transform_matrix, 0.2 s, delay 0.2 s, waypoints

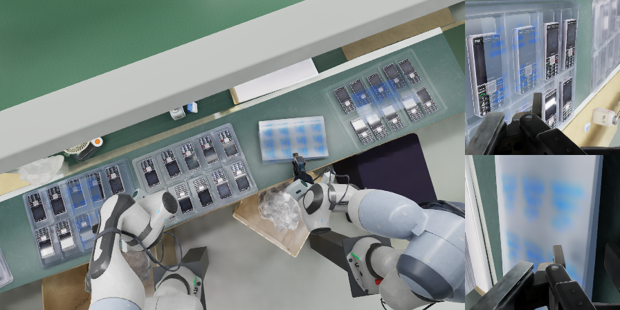R 428 -154 31, 79 -2 -61, -61 1 -79, 38. L 273 594 184, -15 82 -55, -12 54 83, 70. Camera 319 131 1272, 13 -2 -99, -14 -99 0
right matrix: -0.020 -0.609 0.793 0.428 -1.000 0.008 -0.019 -0.154 0.005 -0.793 -0.609 0.031; gripper: 0.038
left matrix: -0.982 -0.121 -0.147 0.273 -0.189 0.537 0.822 0.594 -0.021 0.835 -0.550 0.184; gripper: 0.070

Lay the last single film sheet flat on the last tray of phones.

right matrix: -0.016 -0.604 0.797 0.426 -1.000 0.011 -0.011 -0.153 -0.002 -0.797 -0.604 0.037
left matrix: -0.981 -0.106 -0.162 0.272 -0.193 0.551 0.812 0.590 0.004 0.828 -0.561 0.187
